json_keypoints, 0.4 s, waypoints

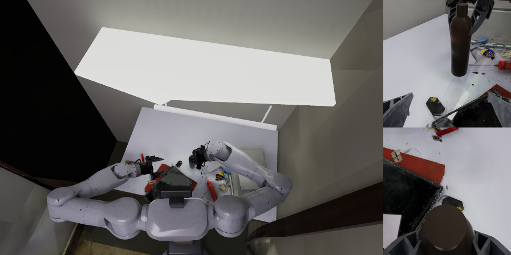R 362 -60 143, 14 62 -77, 97 -23 0, 26. L 328 99 146, 31 -85 -42, -94 -35 0, 71. Camera -126 -44 1390, 49 -2 -87, -2 -100 1
{"right": {"points": [344.9, -133.5, 235.5, 340.0, -54.3, 142.6, 384.4, -64.9, 142.5]}, "left": {"points": [289.9, 200.8, 196.3, 284.9, 83.0, 145.7, 370.1, 114.4, 145.7]}}

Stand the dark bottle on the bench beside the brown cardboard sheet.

{"right": {"points": [337.4, -74.4, 240.6, 354.8, 1.3, 148.6, 373.6, -5.6, 148.6]}, "left": {"points": [312.4, 131.2, 163.7, 307.9, 13.7, 113.1, 392.0, 44.5, 113.0]}}
